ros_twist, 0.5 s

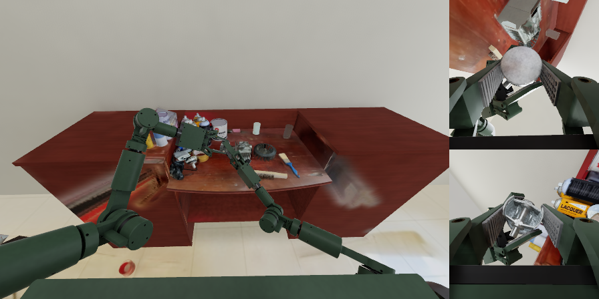R 673 -6 195, 69 57 44, 50 6 -86, 49. L 671 0 197, 31 -79 -53, 57 -29 77, 49. Base. Camera 104 2 616, 79 0 -61, -1 -100 -1

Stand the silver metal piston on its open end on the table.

right_twist: {linear: {x: 0.000, y: 0.000, z: 0.001}, angular: {x: 0.00, y: 0.00, z: 0.00}}
right_gripper: {position: 0.076}
left_twist: {linear: {x: -0.001, y: 0.000, z: -0.001}, angular: {x: 0.00, y: 0.00, z: 0.00}}
left_gripper: {position: 0.008}
cmd_vel: {linear: {x: 0.000, y: 0.000}, angular: {z: 0.000}}
